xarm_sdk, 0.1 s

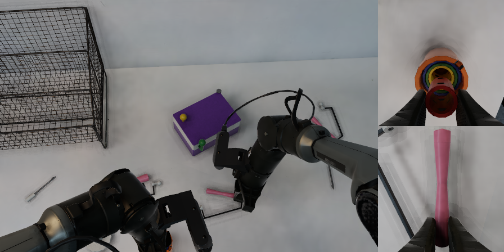R 261 -131 29, -16 22 -96, 95 -24 -21, 11. L 164 43 118, 2 -9 -100, -97 -23 0, 21. Camera 10 -6 783, 49 -3 -87, -6 -100 0
right.set_servo_cartesian([260.8, -130.9, 29.5, -167.6, -9.6, 73.7])
right.set_gripper_position(90)
left.set_servo_cartesian([163.9, 43.3, 118.4, 179.7, -5.2, -76.6])
left.set_gripper_position(183)

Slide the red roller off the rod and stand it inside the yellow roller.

right.set_servo_cartesian([262.3, -130.0, 17.5, -167.9, -9.5, 73.3])
right.set_gripper_position(0)
left.set_servo_cartesian([160.6, 50.3, 116.2, 180.0, -3.5, -77.2])
left.set_gripper_position(131)
